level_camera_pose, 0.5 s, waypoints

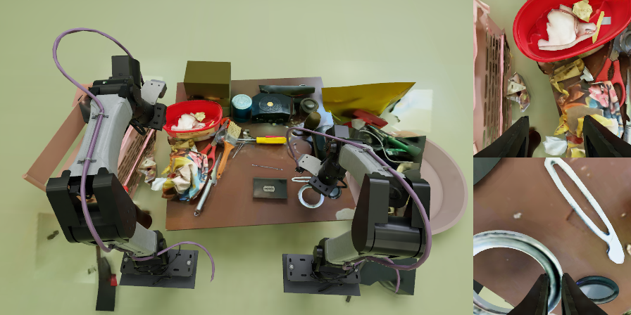R 260 798 334, -4 100 2, 65 1 76, 9. L -228 636 475, 9 91 41, 98 1 -22, 39. Camera 850, 0 87 48, 100 0 0
R565699334496600502565501576009 L443659369509591541598501478039

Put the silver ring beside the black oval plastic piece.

R565704335493600505560500580005 L443659369509591541598501478040
